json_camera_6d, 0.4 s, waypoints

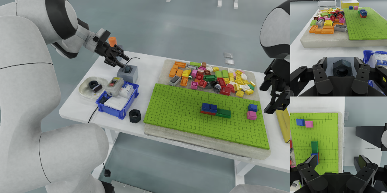R 358 9 551, -1 66 75, -26 72 -64, 85. L -109 -183 982, 84 50 22, -26 72 -64, 55. Camera 679, 0 -68 -74
{"right": {"position": [0.358, 0.009, 0.551], "rotation": [0.967, 0.195, -0.166, -0.256, 0.722, -0.642], "gripper": 0.085}, "left": {"position": [-0.109, -0.183, 0.982], "rotation": [0.477, -0.480, -0.737, -0.259, 0.724, -0.639], "gripper": 0.055}}

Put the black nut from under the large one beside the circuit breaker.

{"right": {"position": [0.358, 0.009, 0.551], "rotation": [0.967, 0.195, -0.166, -0.256, 0.722, -0.643], "gripper": 0.085}, "left": {"position": [-0.169, -0.174, 0.947], "rotation": [0.658, -0.101, -0.746, -0.486, 0.700, -0.523], "gripper": 0.055}}
